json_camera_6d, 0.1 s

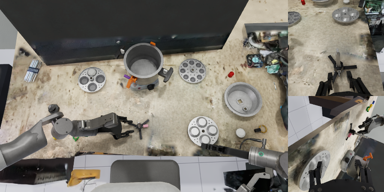R 233 184 748, -79 -8 60, -57 -23 -79, 71. L -55 122 812, 86 5 51, 15 93 -34, 32. Camera 849, 0 -34 -94
{"right": {"position": [0.233, 0.184, 0.748], "rotation": [-0.199, 0.970, -0.139, -0.574, -0.230, -0.786], "gripper": 0.071}, "left": {"position": [-0.055, 0.122, 0.812], "rotation": [0.490, -0.371, -0.789, 0.148, 0.927, -0.344], "gripper": 0.032}}

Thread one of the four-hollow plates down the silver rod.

{"right": {"position": [0.254, 0.185, 0.755], "rotation": [-0.345, 0.916, -0.206, -0.529, -0.371, -0.763], "gripper": 0.072}, "left": {"position": [-0.055, 0.122, 0.812], "rotation": [0.490, -0.371, -0.788, 0.149, 0.927, -0.343], "gripper": 0.031}}
